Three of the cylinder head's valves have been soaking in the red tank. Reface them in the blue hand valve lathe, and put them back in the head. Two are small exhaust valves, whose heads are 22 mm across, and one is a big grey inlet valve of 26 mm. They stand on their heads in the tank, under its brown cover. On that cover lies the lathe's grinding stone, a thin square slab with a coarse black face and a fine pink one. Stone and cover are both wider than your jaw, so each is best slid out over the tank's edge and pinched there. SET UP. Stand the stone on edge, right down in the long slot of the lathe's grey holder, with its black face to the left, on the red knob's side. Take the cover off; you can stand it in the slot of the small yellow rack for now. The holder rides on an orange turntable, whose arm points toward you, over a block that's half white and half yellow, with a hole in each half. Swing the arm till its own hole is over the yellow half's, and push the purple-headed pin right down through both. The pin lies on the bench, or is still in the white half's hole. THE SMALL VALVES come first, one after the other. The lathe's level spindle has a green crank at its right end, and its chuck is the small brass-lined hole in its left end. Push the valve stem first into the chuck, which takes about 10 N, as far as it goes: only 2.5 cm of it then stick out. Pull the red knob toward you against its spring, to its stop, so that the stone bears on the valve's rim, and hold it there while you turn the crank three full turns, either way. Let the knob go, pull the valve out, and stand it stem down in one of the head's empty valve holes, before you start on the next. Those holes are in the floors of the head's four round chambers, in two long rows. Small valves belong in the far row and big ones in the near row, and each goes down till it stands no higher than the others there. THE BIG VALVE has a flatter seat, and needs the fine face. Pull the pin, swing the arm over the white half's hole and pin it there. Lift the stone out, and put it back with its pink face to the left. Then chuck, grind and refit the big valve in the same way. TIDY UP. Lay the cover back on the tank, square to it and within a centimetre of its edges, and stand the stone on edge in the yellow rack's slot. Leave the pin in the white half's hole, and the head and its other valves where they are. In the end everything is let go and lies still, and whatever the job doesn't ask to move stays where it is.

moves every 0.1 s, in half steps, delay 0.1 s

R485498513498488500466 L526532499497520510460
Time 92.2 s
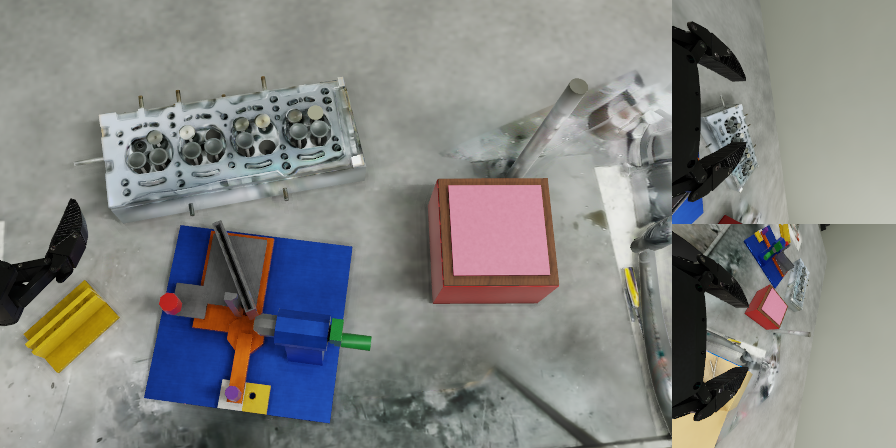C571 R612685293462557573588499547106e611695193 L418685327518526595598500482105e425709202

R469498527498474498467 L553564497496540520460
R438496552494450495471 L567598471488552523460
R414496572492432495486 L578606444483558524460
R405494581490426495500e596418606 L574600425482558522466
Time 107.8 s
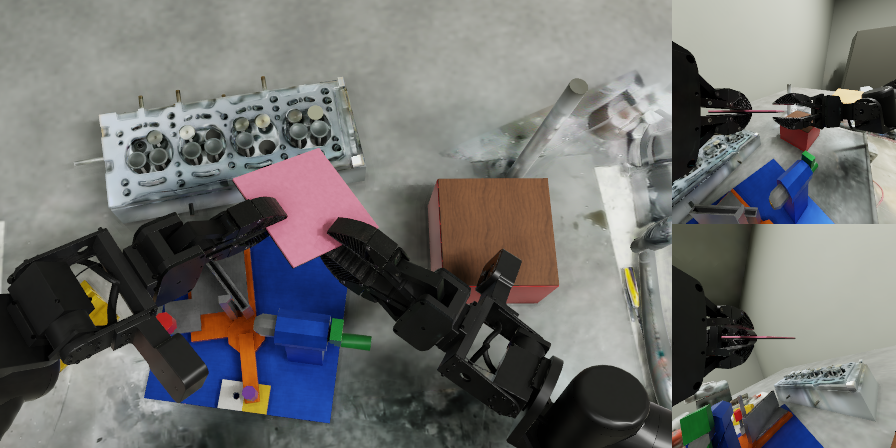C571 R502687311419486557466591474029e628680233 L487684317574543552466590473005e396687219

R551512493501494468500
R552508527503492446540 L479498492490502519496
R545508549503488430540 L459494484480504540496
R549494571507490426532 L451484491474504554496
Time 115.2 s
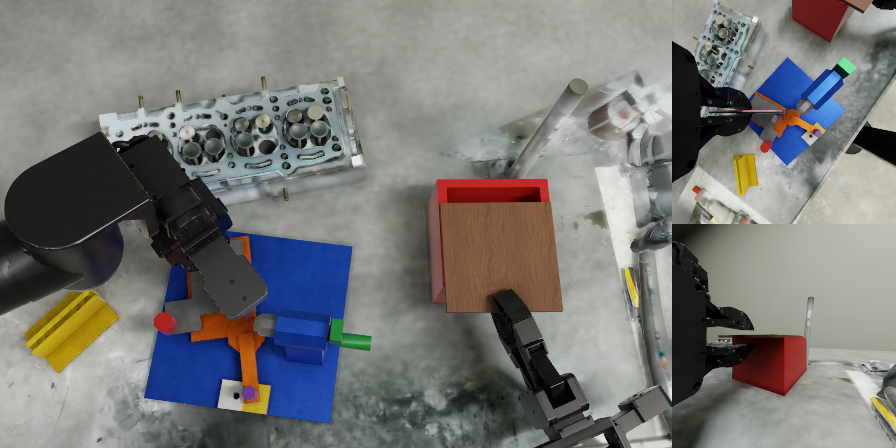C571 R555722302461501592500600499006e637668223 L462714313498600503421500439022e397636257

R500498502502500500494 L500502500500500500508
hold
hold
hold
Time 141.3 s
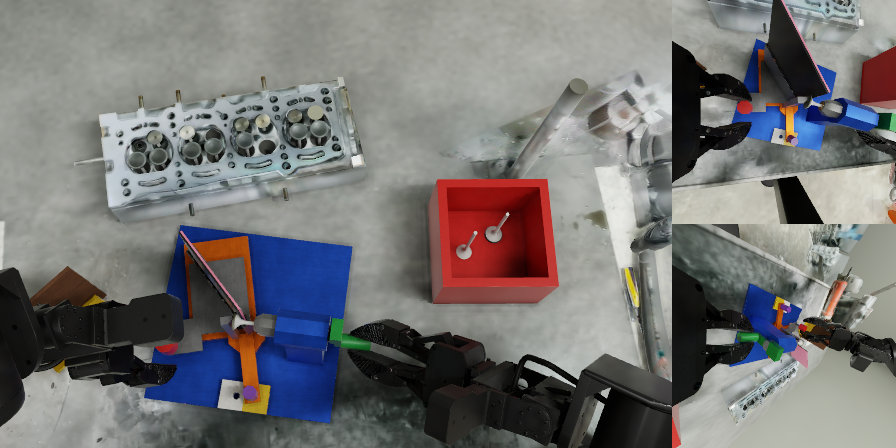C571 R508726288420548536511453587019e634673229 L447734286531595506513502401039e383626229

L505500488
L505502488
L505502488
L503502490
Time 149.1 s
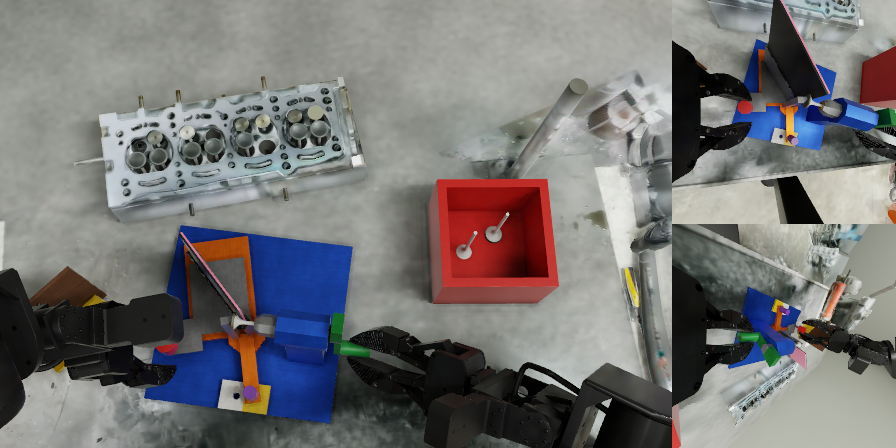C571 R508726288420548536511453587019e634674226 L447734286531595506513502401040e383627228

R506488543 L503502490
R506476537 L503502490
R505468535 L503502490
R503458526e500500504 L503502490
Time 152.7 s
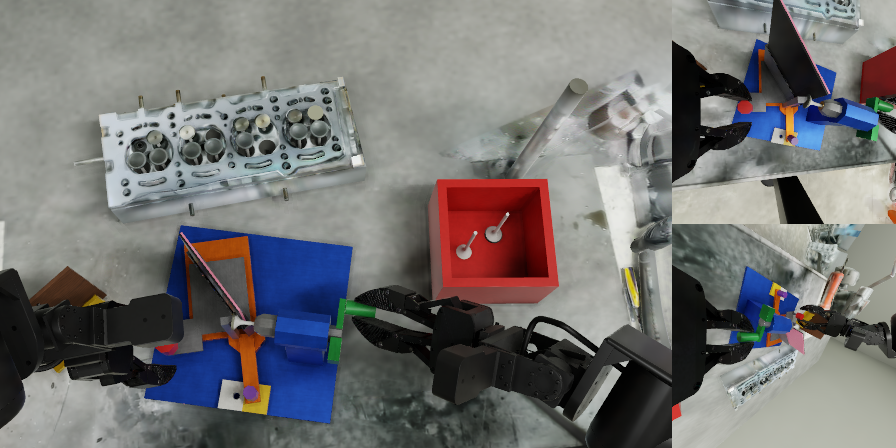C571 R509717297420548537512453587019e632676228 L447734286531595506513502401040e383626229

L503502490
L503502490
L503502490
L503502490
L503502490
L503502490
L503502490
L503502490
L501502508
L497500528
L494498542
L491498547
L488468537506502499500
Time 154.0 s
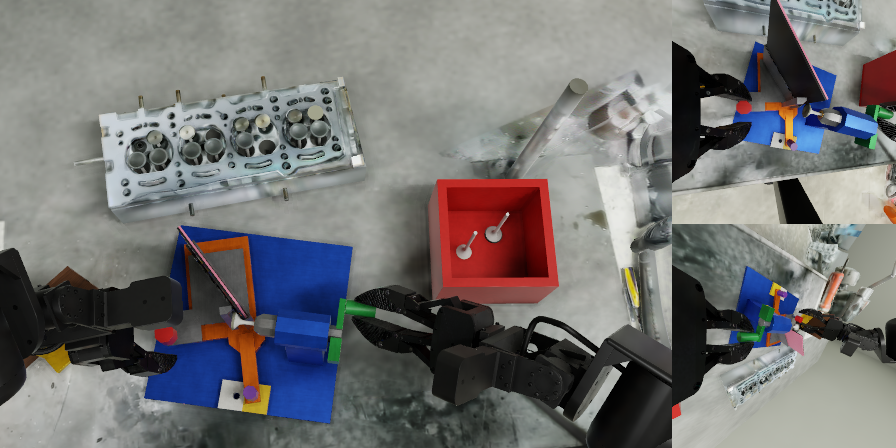C571 R509717297420548537512453587019e632676228 L447734291532595503513499401039e383626230

L488440523511502495500
L518434518540514482500e458580379
L549442515565526472500e464684317
L556458502568532465500
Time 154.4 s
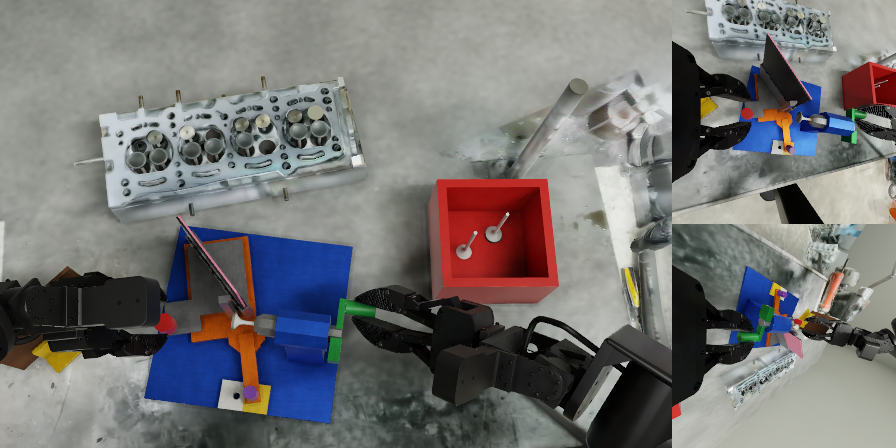C571 R509717297420548537512453587019e632676228 L450723294543588521502523403039e382639213

L538464506572532465500e547680334
L516482506567526471500e547598390
L496498504542516484500
L494504499542518484500
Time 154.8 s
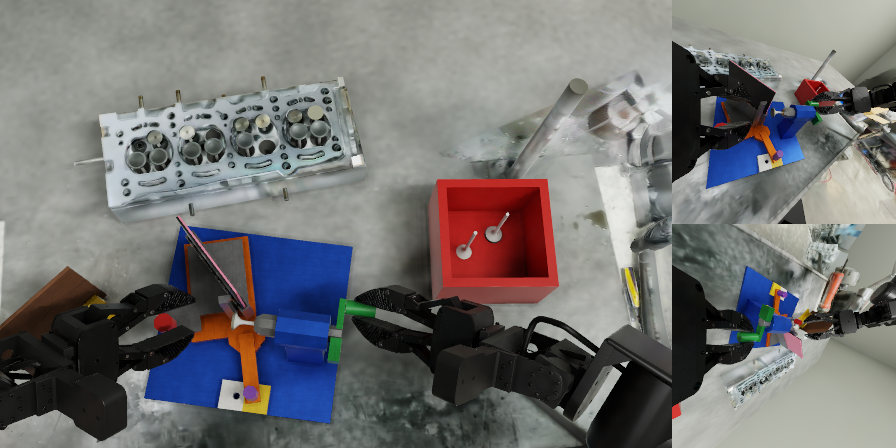C571 R509717297420548537512453587019e632676228 L456718294566562543492563422039e387668188

L514494503567524479500
L522506498573522475500
L528506497562518480500e528564517
L530506499552514483500e540574518
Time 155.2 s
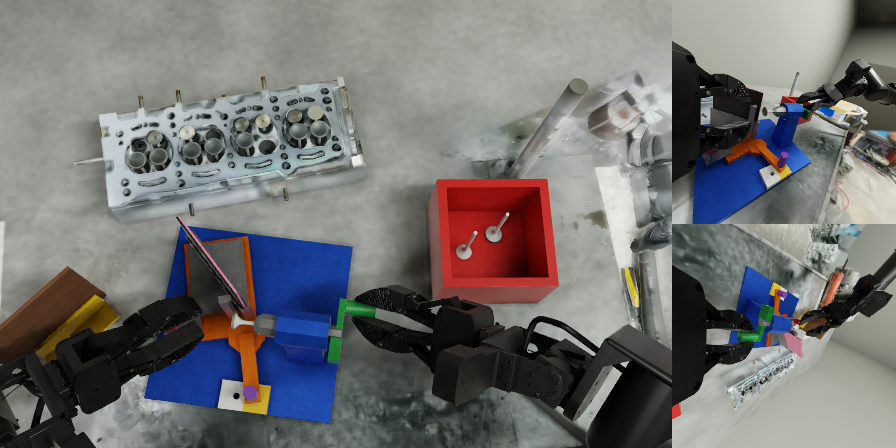C571 R509717297420548537512453587019e632676228 L462717294581526552494593464039e391677187

L516502504529508491500
L501500508506500497500
L493494509
L495498506
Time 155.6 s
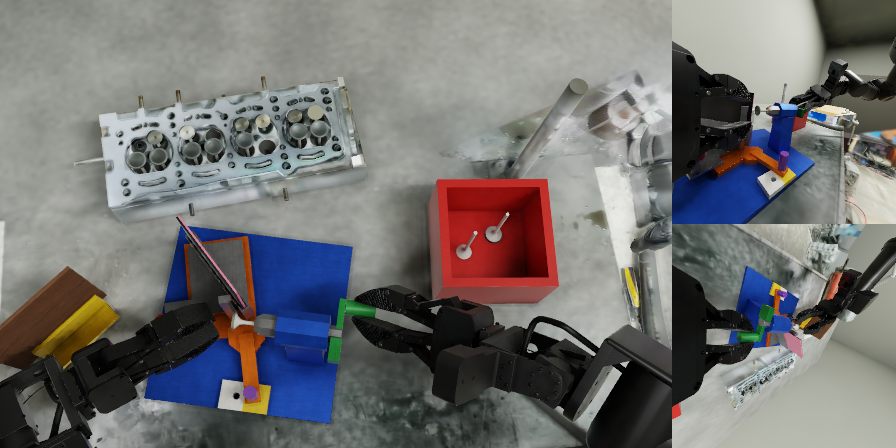C571 R509717297420548537512453587019e632676228 L465717294584516551497597476039e395684189

L496500504
L496500504
L496500504
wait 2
L514500499
L530500497
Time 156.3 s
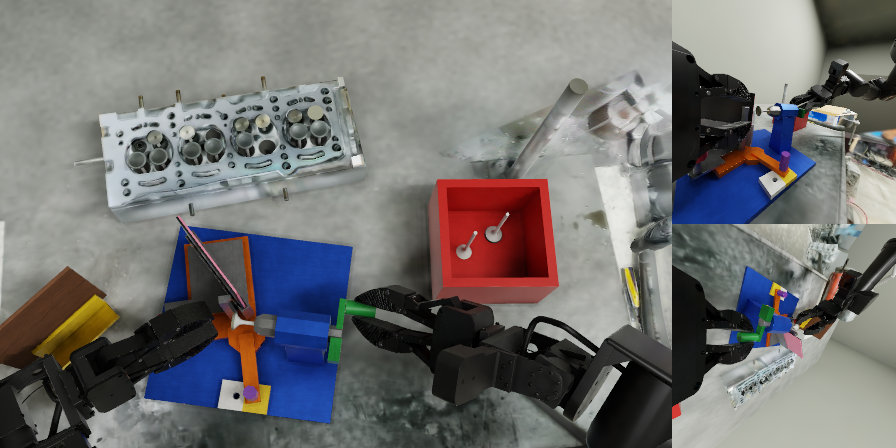C571 R509717297420548537512453587019e632676228 L465717295584516552496597476039e396685188

L541498492498500498500e534534481
L543500490e542540478
L524492496
L508494501
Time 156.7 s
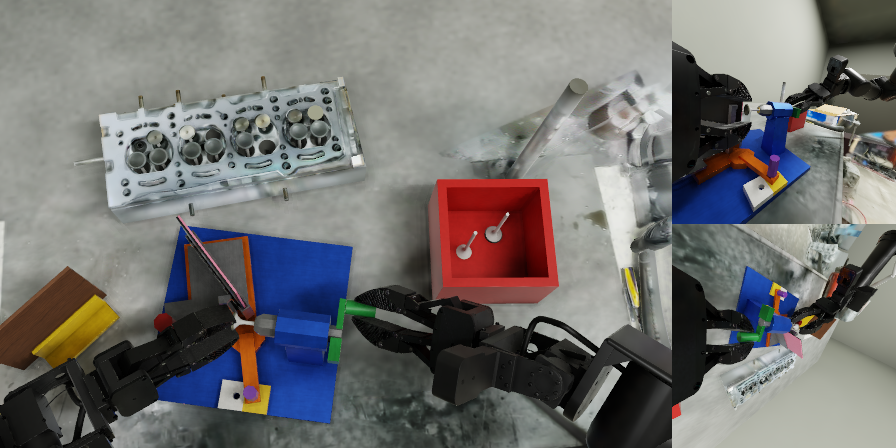C571 R509717297420548537512453587019e632676228 L472717293584516552497597475039e401689186

L500498502502498502461
L502498500500498500461
L502500498500500500472
L502500498500500500479
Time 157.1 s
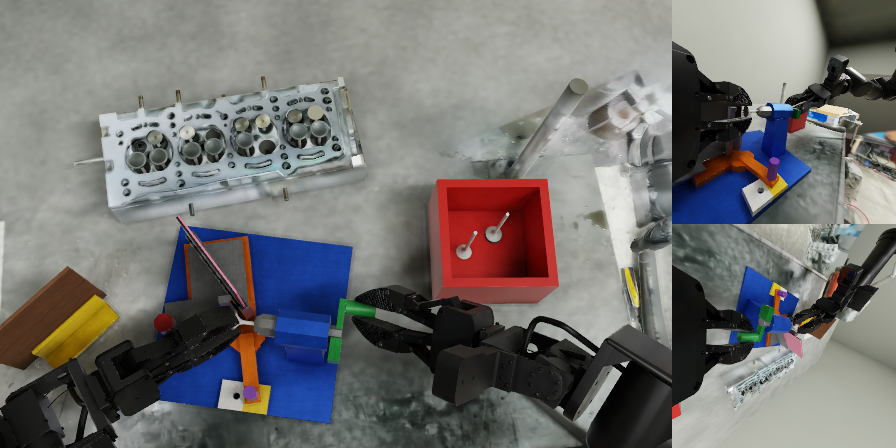C571 R509717297420548537512453587019e632676228 L472717294583516553497597476022e401689186

L502500498500500500479
L502500498500500500479
L494500501
L485500505
L478500504
L473500505e512514505
L471500507e516518506
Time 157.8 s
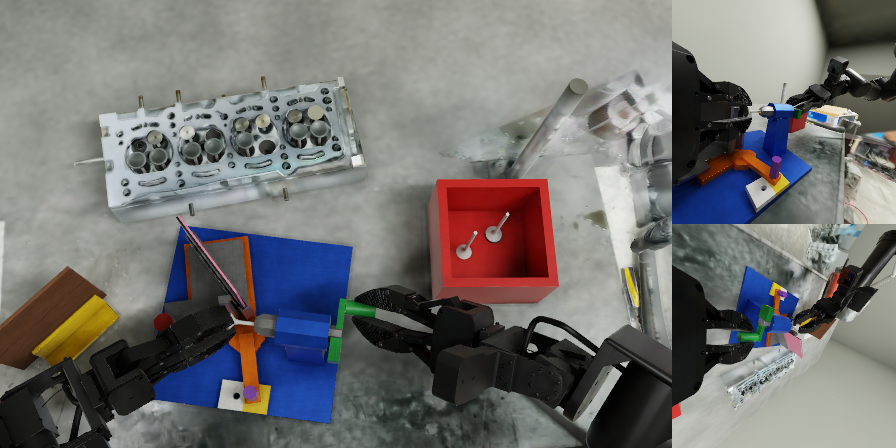C571 R509717297420548536512453587019e632676228 L469717294584516552496597476022e401689186

L471500507
L469500507
L469500507
L463500508e499504512
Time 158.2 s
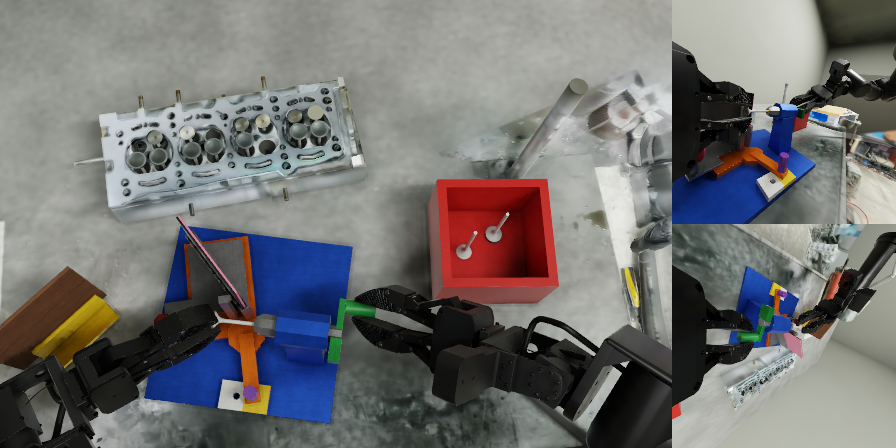C571 R509717297420548537512453587019e632676228 L464717294584516553497597476022e402691187

L455500507e499504514
L447500509
L443500508
L463500508
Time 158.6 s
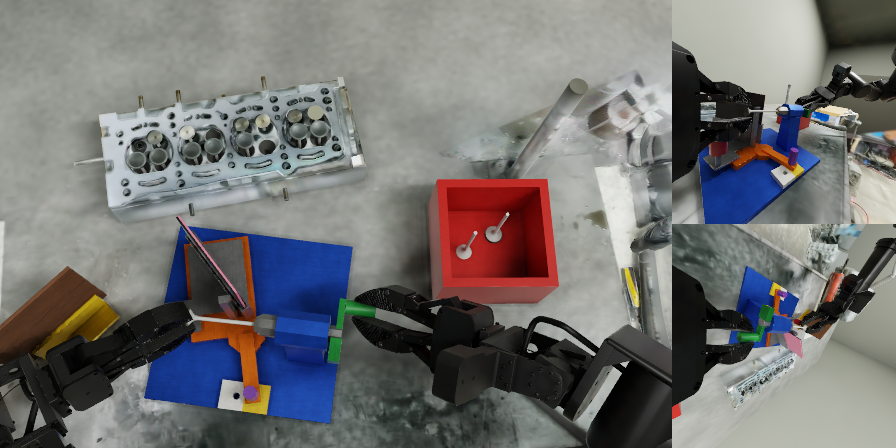C571 R509717297420548536512453587019e632676228 L455717295584516552497597476022e400690190

L485498507
L498496502
hold
hold
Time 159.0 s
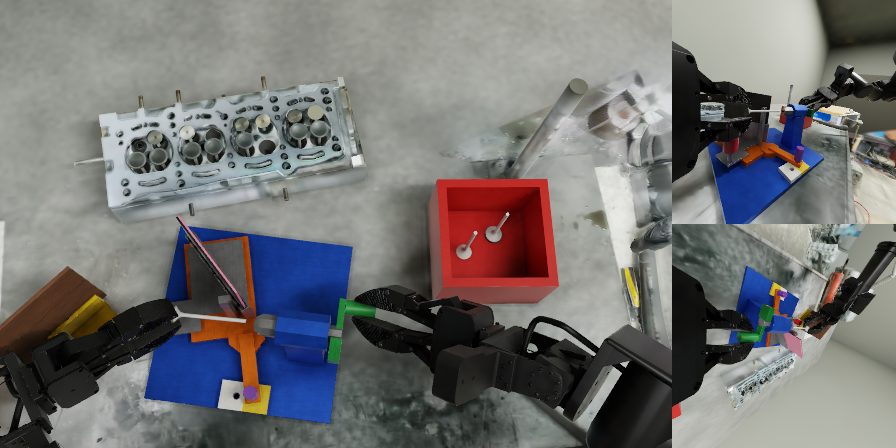C571 R509717297420548536512453587019e633676228 L453717296583516553497597476022e398688190

R500500500500500500516 L494484495
R500500500500500500516 L493470489
R515492495500500500513 L481452494496498518490
R527484491500500500506 L470438501492498535490
R544472504492508499500 L451438529492498558490
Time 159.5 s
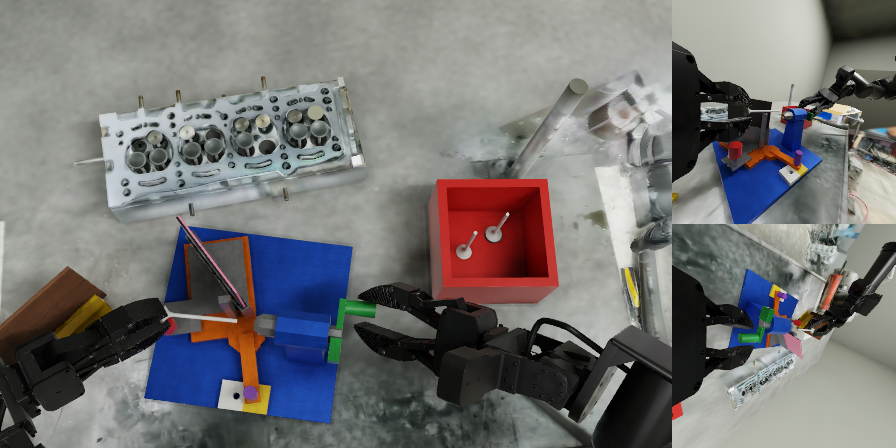C571 R512716295420548536511453588033e635671228 L449707295580527553486595472022e393679189

R554464520482518502500 L436454554490498575490
R565470555470534497500 L433452582496502580490
R570482580457544492500 L436452598502504579490e443350603
R582486579463550484500 L441458611506506577490e464330619
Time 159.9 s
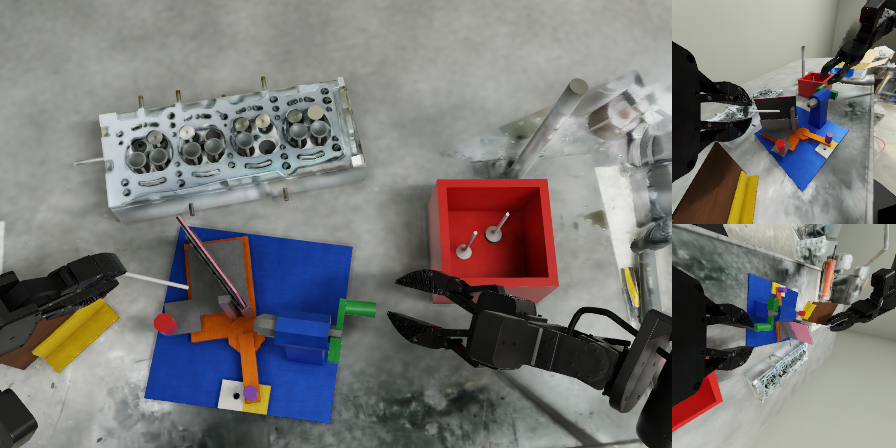C571 R525713302430560537531478593034e637664232 L434699311552568552438572468022e382655201

R595490572470552475500 L450466616506508575490
R600504560471552473500e439578584 L463480623507508573490
R600504564475554473500e438552596 L473484630509508571490e548370638
R552494582477538492500 L499502627512508564490e565400635
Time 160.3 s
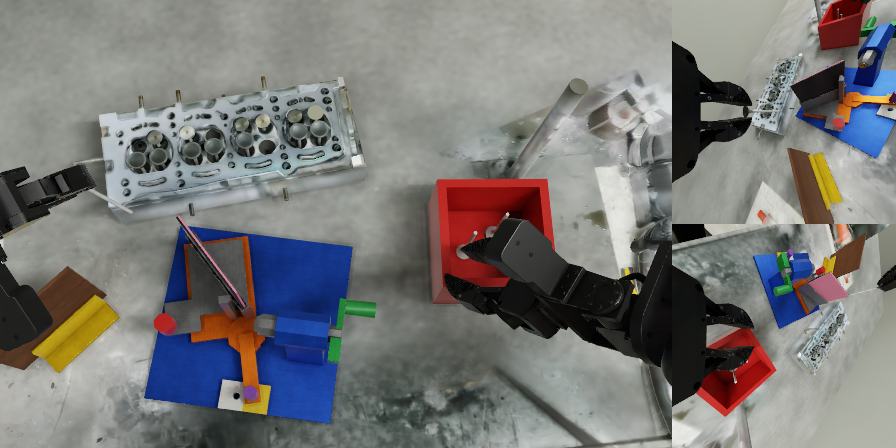C571 R544716312458580542561490579034e629673244 L426693337513583555408531476022e384627227

R526492597474528503500e464474597 L516522622514506560490
R507490567485514505500e488466555 L529544591510506543490
R503494526 L535550568507506527490
R502498504 L515534532505502513490
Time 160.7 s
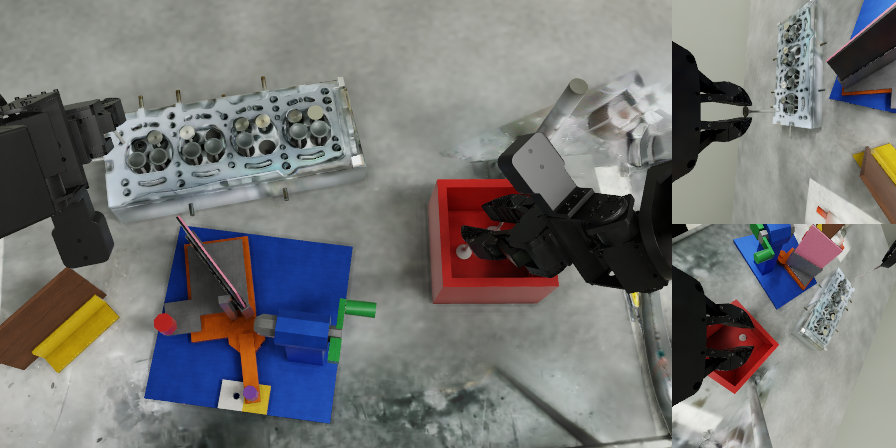C571 R547715324462585537569500572034e624672256 L430699358489578562402501481022e396615248

Re506490499 L505514507
Re506490499
hold
hold
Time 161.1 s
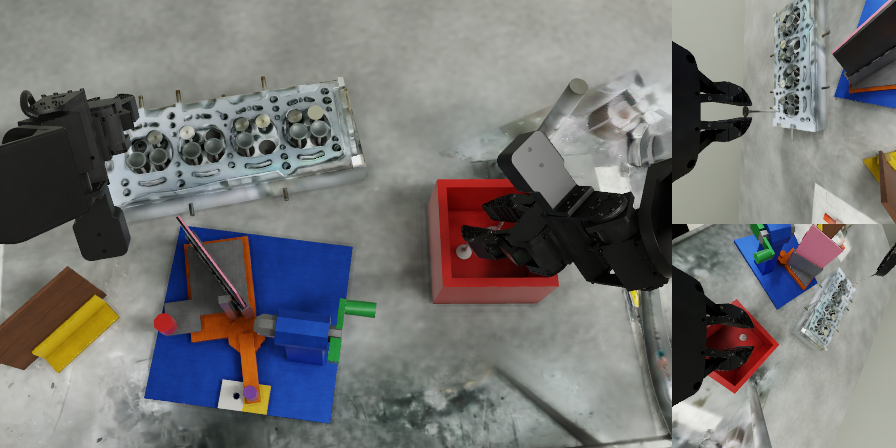C571 R548715324462585537570500572034e625670256 L431701359488577563402500481022e398616252

hold
L498512500502498500490
L500524500504498502490
L500536498
L500542496502500500490
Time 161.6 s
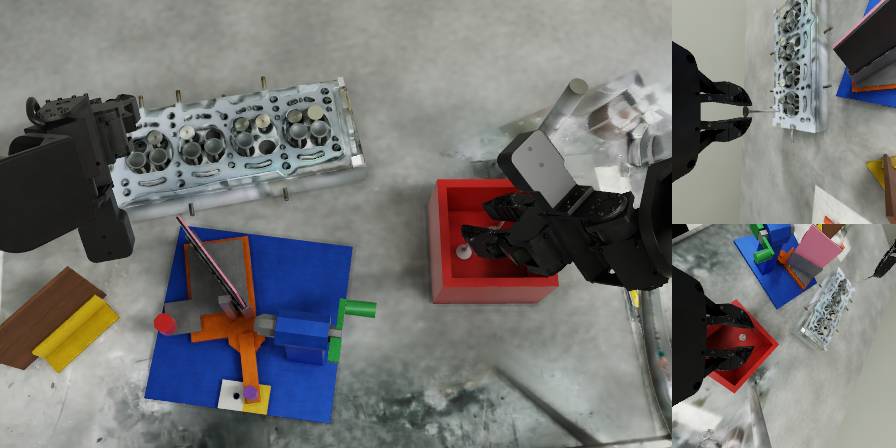C571 R548715325462585537570500572034e625670256 L430704359486575564402499480022e398618253

L502542498
L502544496
L500538498
L500534498
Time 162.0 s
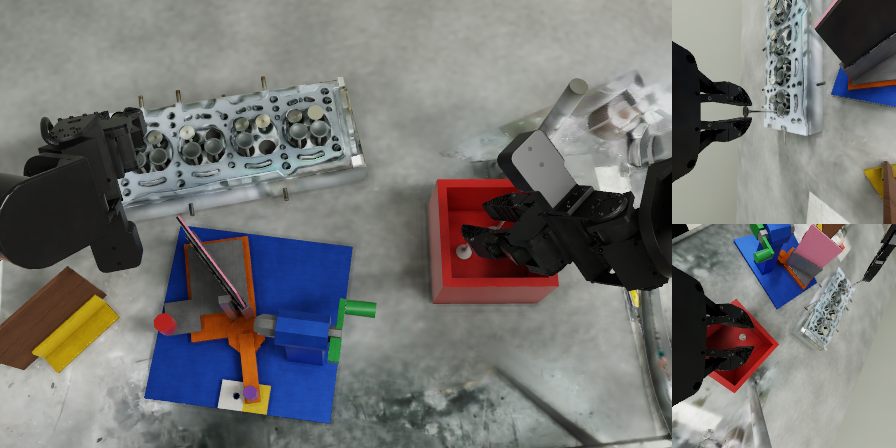C571 R548715325462585537570500572034e625670256 L431712359487575565402500480022e398622255

L500532500
L500532500
L500532500
L500530500
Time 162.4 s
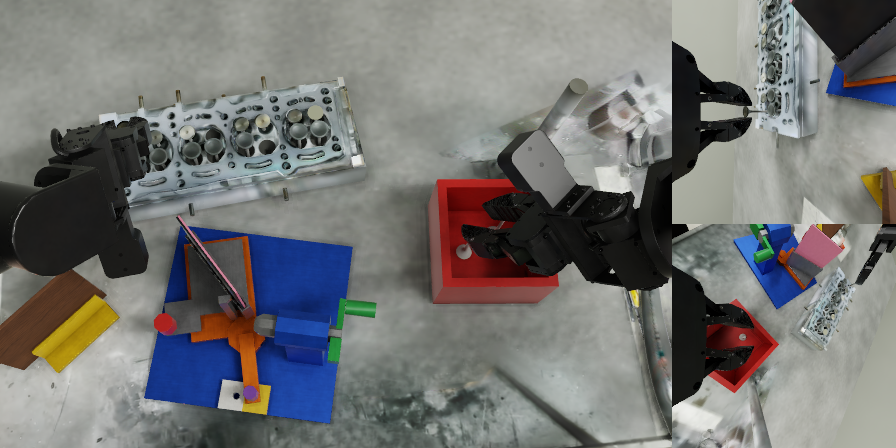C571 R548715325462585537570500572034e625670256 L431718359487575565402500480022e399624256

L500526500
L500524500
L500514500
L500506500
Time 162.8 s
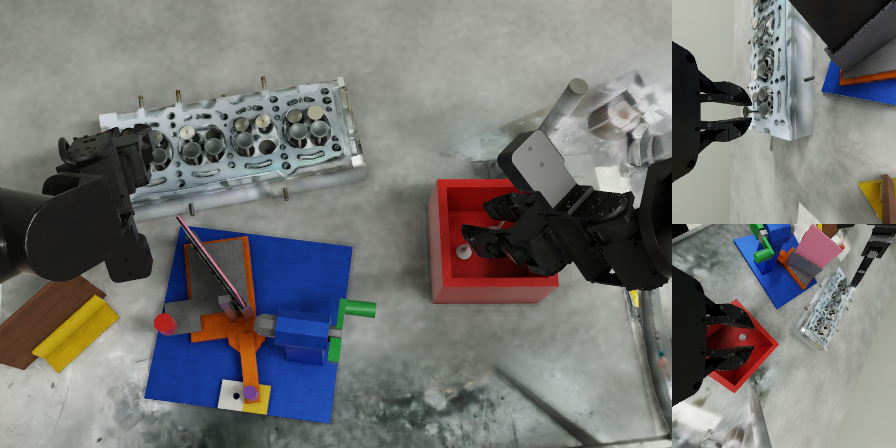C571 R548715325462585537570500572034e625670256 L431722359487575565402500480022e399626258

hold
hold
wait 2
R498500500500500500487 L500500500500502500514
R500500500500500500487 L500500500500500500513
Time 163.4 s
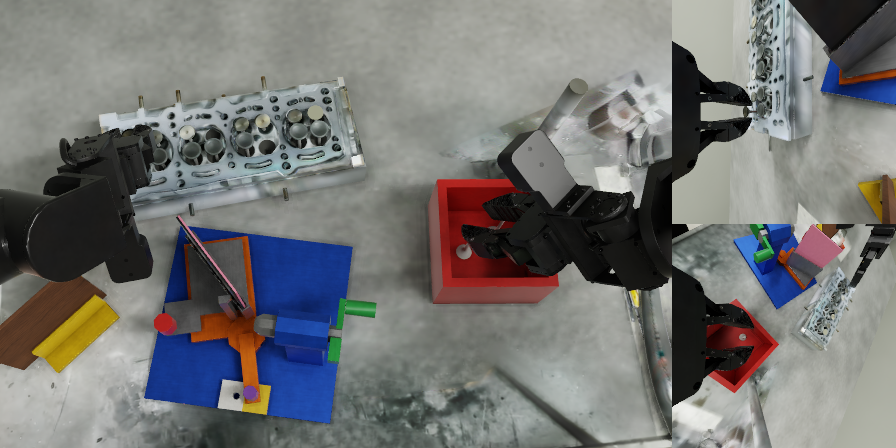C571 R548715325462585537570500572031e625670256 L431722359487575565402500481022e399626258

R500500500500500500490 L498500500500500502511
hold
hold
hold
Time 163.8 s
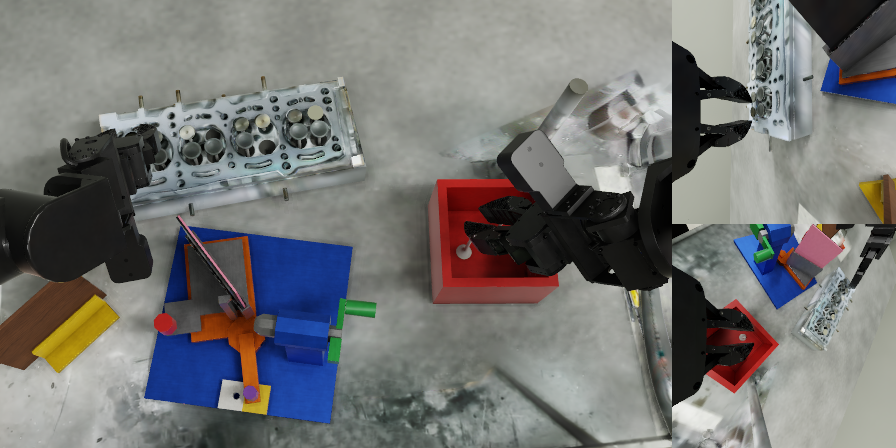C571 R548715325462585537570500572022e625670256 L431722359487575565402499481033e398626256

hold
L504482484
L507464469
Re515474495 L522448446498498476510
Re519466494 L534444427497494453510
R504516498 L540444420497492435507
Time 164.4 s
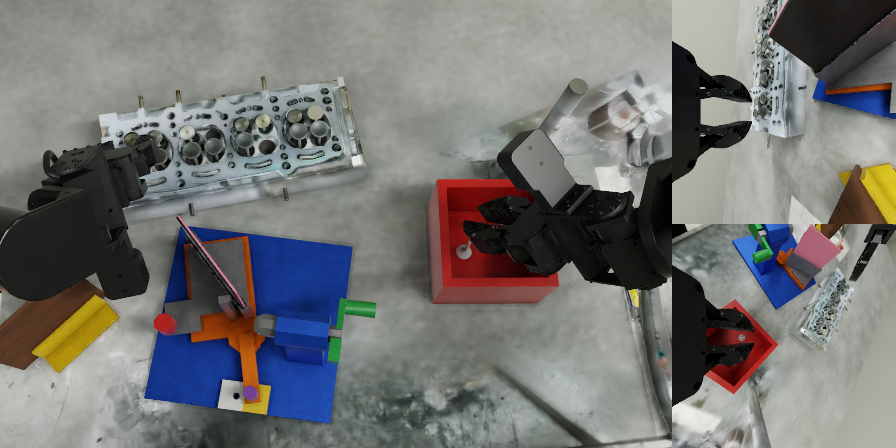C571 R548715325463585537570500571022e626668255 L434714348497578563403514478041e391626245

R498532498 L551448417496492423500
R497544494 L549452416494490419500
R497546494e516486482 L552452419494490417500e464576378
R497548494e516486484 L550454419494490417500e477576385
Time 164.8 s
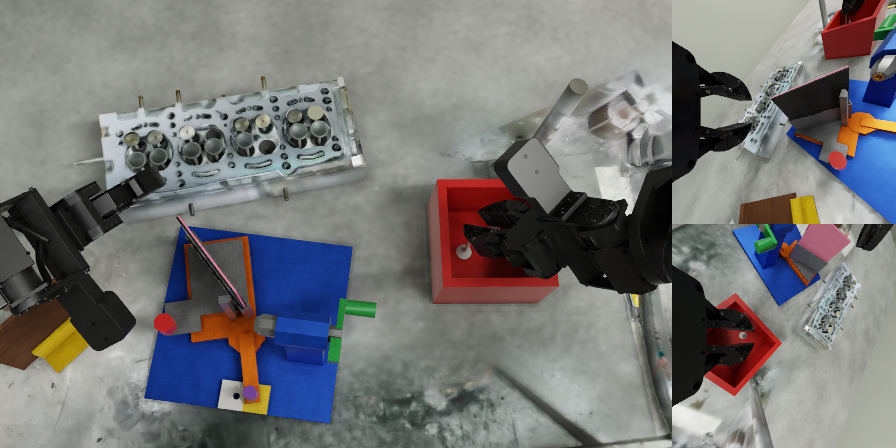C571 R547722325462585538570500571022e627669253 L445705330538570560429564471043e381636221

R503552494 L549458416492492419500
R499534494498498502479 L551464415492492419500
R499514492498498502479 L551466415494490419500
R502502498500500500487 L551476409496490419500
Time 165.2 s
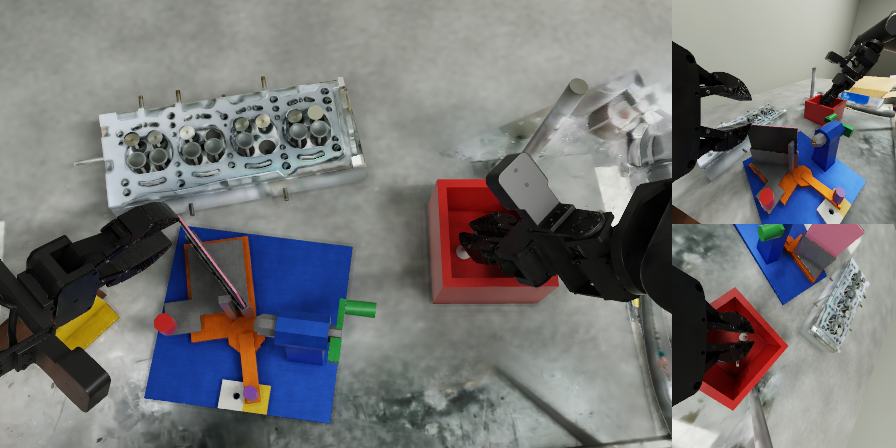C571 R548728325462585537570500572004e628668252 L456695313569538562480592465043e379647201

L549478409498488419500
L542488420497490431500
L535496433500492444500
L520502464499494472500
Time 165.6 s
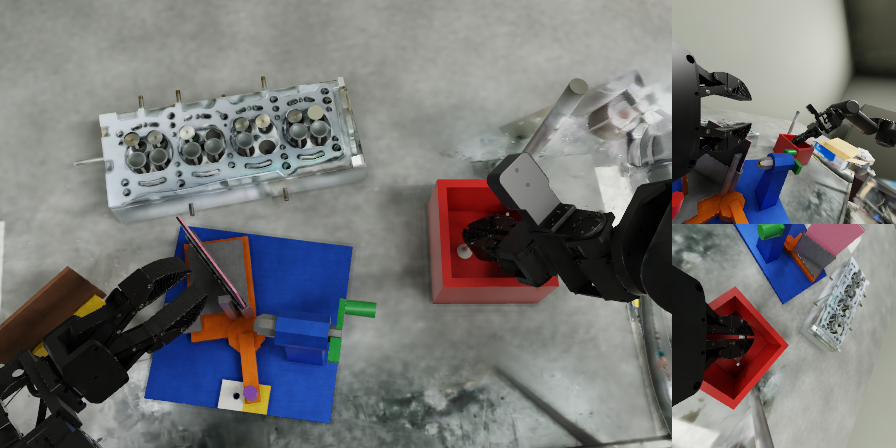C571 R548728325462585537570500572004e629668252 L465690298574499568531590468043e381652191

L510508485497500494500
Le497492508
Le497492508
hold
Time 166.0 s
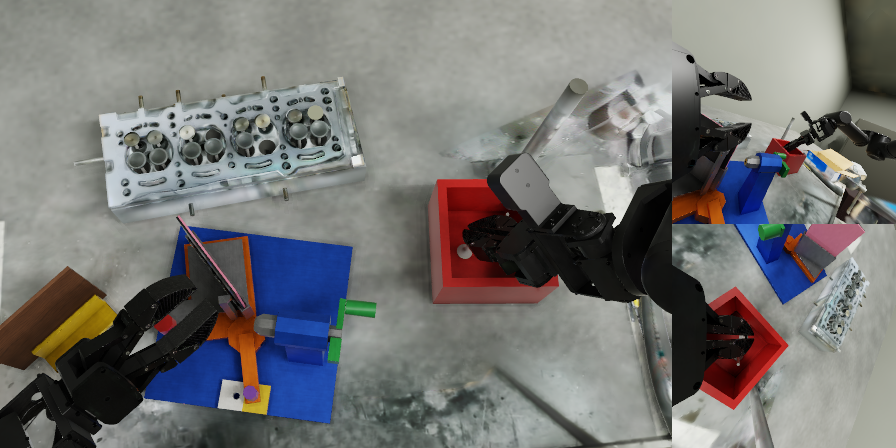C571 R548728325462585537570500572005e629668252 L466691296574498567533588466043e381652191

hold
hold
hold
R498482500
R498466500
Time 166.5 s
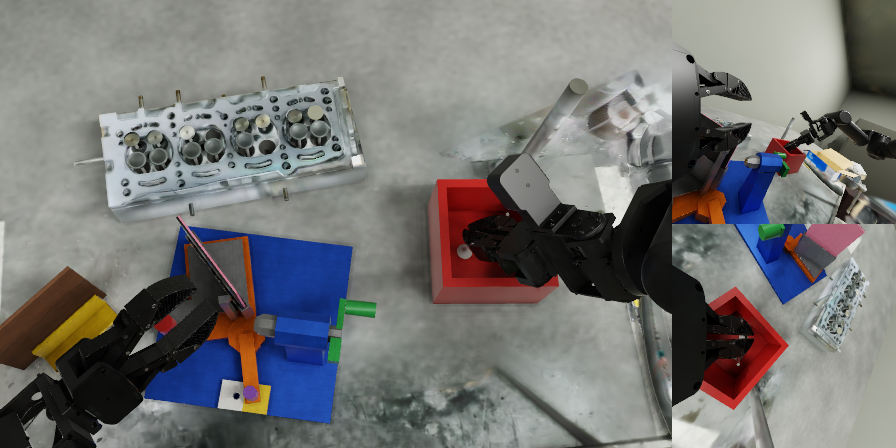C571 R548728323462586536569501572005e629667252 L466691296574498568533588466043e381652191

R501428510
R501402510
R500386516506502503497
R500386516506500503497e503444526
